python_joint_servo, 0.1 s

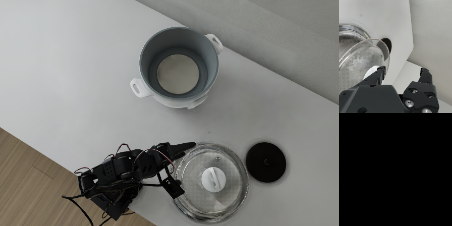R joints 34 -68 31 68 8, 146 -93 207, 68 -50 -53, 54 -15 83, 46. Camera 65 -112 891, 19 15 -97, 61 -79 0
arm.servo_j([0.591, -1.193, 0.544, 1.195, 0.142])
arm.gripper.move(0.046)

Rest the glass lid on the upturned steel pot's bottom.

arm.servo_j([0.579, -1.193, 0.540, 1.210, 0.131])
arm.gripper.move(0.047)
